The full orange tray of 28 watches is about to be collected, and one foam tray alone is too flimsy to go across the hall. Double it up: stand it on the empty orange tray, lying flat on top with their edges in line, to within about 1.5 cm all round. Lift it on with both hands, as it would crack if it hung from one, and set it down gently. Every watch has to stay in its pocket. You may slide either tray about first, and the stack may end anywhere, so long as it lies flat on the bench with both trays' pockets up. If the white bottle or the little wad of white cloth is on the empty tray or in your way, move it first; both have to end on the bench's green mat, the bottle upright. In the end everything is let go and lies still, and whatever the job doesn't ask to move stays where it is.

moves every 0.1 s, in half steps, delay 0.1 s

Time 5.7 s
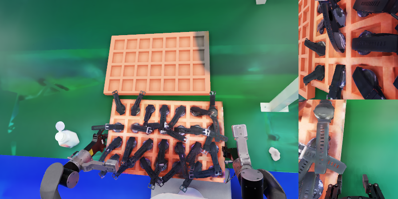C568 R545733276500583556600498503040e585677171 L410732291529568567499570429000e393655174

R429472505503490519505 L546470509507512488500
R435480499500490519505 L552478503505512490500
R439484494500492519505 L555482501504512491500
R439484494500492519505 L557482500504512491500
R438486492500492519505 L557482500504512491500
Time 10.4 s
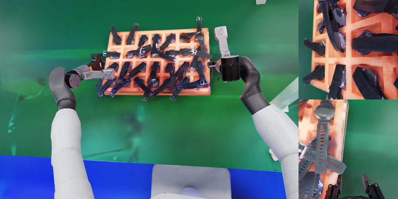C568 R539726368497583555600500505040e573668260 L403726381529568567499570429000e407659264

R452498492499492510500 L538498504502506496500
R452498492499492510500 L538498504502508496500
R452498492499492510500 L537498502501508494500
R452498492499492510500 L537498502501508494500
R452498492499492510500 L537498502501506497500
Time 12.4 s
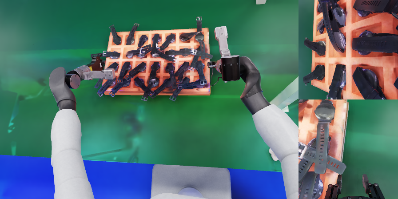C568 R539726368497583555600500505040e574668260 L403726382529568567499570429000e407659264

R452498492499494510500 L537498502501508497500
R452498492499494510500 L537498502501508497500
R452498492499494510500 L537498502502506496500
R470502493499496506500 L522500500501504497500
R488504493499498503500 L506504498499502498500
R504500491 L492500495
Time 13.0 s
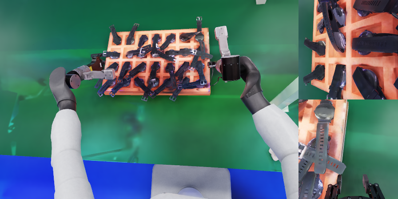C568 R539726368497583555600500505042e574668260 L403726382529568567499570429000e406659264

R517498487498498501500 L479496492498500501500
R526490481 L465488486
R535482477 L462480481
R534468471 L465466475
R533460467e547500477 L467458471
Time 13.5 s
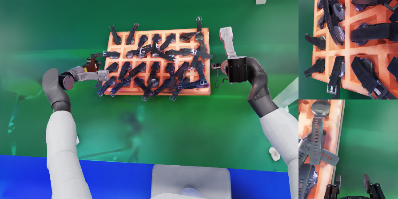C568 R544723363496584554600501506045e580669256 L397722378529569566499570428000e402659261

R522460472e543494482 L476458473
R520466475 L484466475
R508480486 L493482485
R506494494 L496494493
R505502497
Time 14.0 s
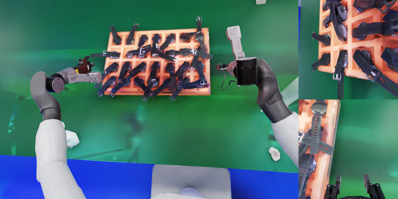C568 R547716358496584555600501506045e586669253 L393715373529569567499570429000e396660254

R506502498
R504500500
hold
hold
hold
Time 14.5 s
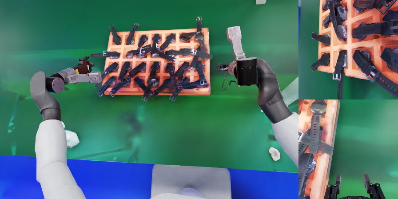C568 R547716358496584555600501506045e586669253 L393715373529569567499570428000e396660254

hold
hold
hold
hold
hold
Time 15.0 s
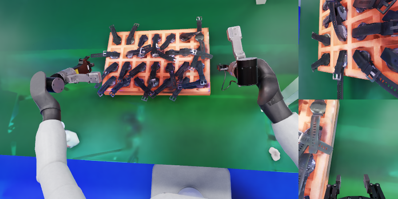C568 R548716358496584555600501506045e586669253 L393715373529569567499570428000e396660253

hold
hold
hold
hold
hold
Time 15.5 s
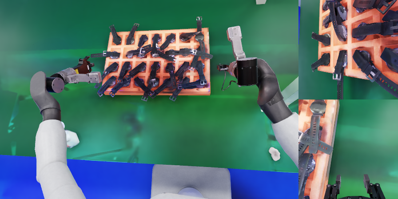C568 R548716358496584555600501506045e586669253 L393715373529569567499570428000e396660253

done
